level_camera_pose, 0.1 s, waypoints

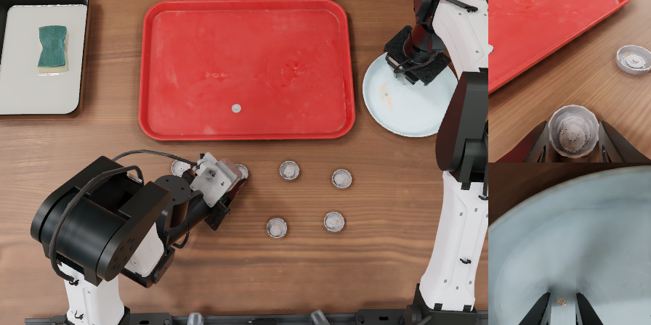R 303 894 453, 1 100 0, 69 -1 -72, 17. L -22 893 253, 63 45 63, 70 1 -71, 34. Camera 913, 0 95 30, 100 0 0
R576724363501600500569499428017 L495723313563545563570501429034

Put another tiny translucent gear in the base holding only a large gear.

R576724363501600499569499428000 L495723313563545563571500429030
